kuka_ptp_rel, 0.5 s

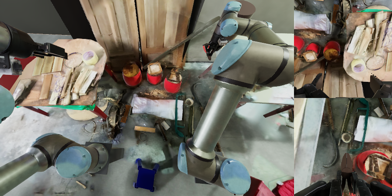R joints 75 -40 59 -103 -93 -21, 766 -407 577, -13 -2 -99, -12 99 0, 21. L joints 73 -126 113 -104 -81 -15, 375 387 953, 47 3 -88, -2 100 2, 88. Camera 79 0 1292, 38 6 -92, 7 -100 -4

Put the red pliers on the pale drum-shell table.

R: PTP_REL {A1 -5.16, A2 2.65, A3 -6.62, A4 4.04, A5 -0.01, A6 -0.58}
R: GRIP(0.1)
